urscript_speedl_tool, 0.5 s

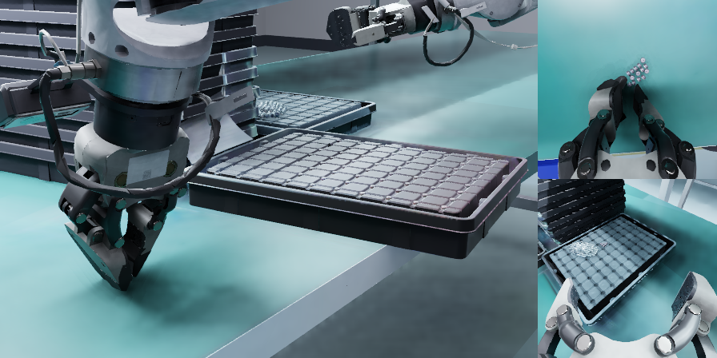R 102 110 1105, -95 24 -20, -21 -2 98, 121. L -112 220 507, -21 96 21, 69 0 72, 8. Camera 233, 0 29 96, 100 0 0

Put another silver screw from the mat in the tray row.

speedl(in_tool([0.000, 0.000, 0.000, 0.00, 0.00, 0.00]), a=5) # right
rq_move(0) # right
speedl(in_tool([0.012, -0.001, 0.006, 0.00, 0.00, 0.00]), a=5) # left
rq_move(239) # left
